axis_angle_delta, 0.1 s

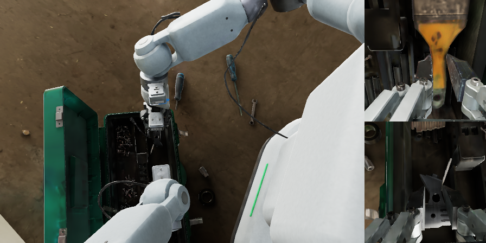R 378 -38 169, -17 50 -85, 88 47 10, 22. L 275 149 157, 5 5 -100, -87 -48 -6, 18. Camera 218 146 1100, 11 -28 -95, -93 -37 0

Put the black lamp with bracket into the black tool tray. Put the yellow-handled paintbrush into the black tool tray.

right position: 0.0 0.2 -0.8; rotation: 0.00 0.30 0.96 1.6; gripper: 0.0
left position: 0.0 0.3 -0.4; rotation: 0.38 -0.18 -0.91 0.3; gripper: 0.0
